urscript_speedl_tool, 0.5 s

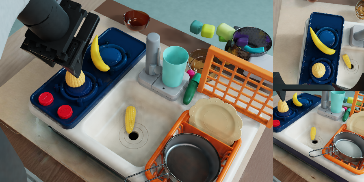R -134 425 360, 19 92 35, 88 -1 -47, 54. Camera 552, 0 81 59, 100 0 0

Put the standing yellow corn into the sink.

speedl(in_tool([-0.002, -0.005, 0.052, 0.00, 0.00, 0.00]), a=5)
rq_move(71)
